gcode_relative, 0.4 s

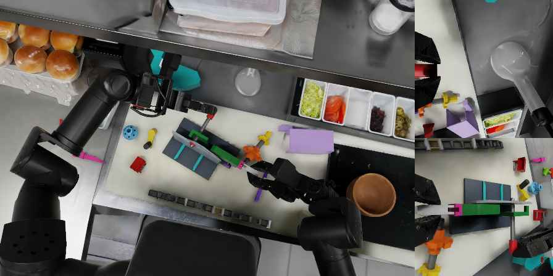R 324 -106 108, 21 65 -74, 95 -31 0, 15. L 486 54 99, 19 -72 -67, -24 -69 68, 20. Camera 153 -9 1110, 23 6 -97, 23 -97 0

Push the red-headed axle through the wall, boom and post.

T1 G91 G1 X0.0 Y0.0 Z0.0 A0.0 B0.0 C0.0 S0.0
T2 G91 G1 X2.8 Y-1.7 Z-0.6 A0.0 B0.0 C0.0 S5.4
